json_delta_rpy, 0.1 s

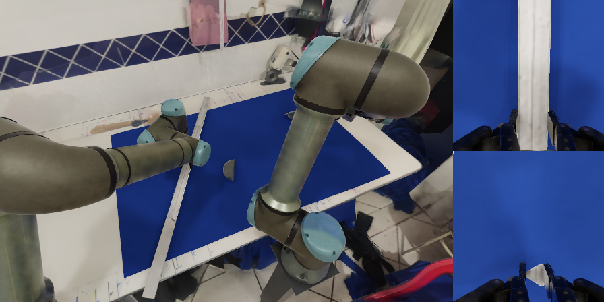R 420 -705 62, 0 0 -100, -43 90 0, 23. L 505 -64 43, 0 0 -100, 48 88 0, 38. Camera -119 -8 821, 61 -24 -75, -38 -93 -1

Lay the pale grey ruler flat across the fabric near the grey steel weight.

{"right": {"grip": 0.00}, "left": {"position": {"x": -2.2, "y": -3.3, "z": -1.7}, "rotation": {"roll": 0.1, "pitch": 0.2, "yaw": 3.6}, "grip": 0.00}}
